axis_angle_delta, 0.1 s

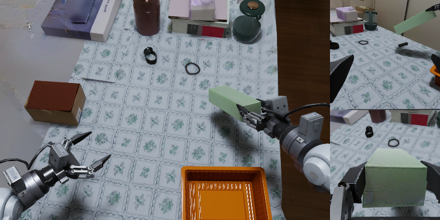R 606 -155 236, 75 50 -43, 48 -86 -15, 68. L 426 250 217, 74 -67 -11, -66 -75 9, 98. Camera 92 20 1015, 50 7 -86, 14 -99 0

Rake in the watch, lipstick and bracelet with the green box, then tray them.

right position: -3.2 0.6 0.1; rotation: 0.41 -0.35 0.84 12.5; gripper: 2.9
left position: 0.8 -3.3 0.6; rotation: -0.30 -0.25 -0.92 11.9
